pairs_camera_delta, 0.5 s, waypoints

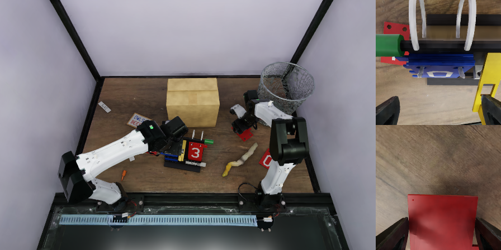R 266 12 1054, -12 37 92, 81 -50 30, 64. L -81 89 862, 7 20 98, 99 13 -9, 76. Camera 959, -1 -52 -86

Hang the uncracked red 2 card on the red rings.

R: position x=-34 y=-8 z=-47 rotation rx=+12.7 ry=-9.8 rz=-3.9 grip=-42 | L: position x=-11 y=+3 z=-50 rotation rx=-4.2 ry=+4.1 rz=-8.3 grip=+1
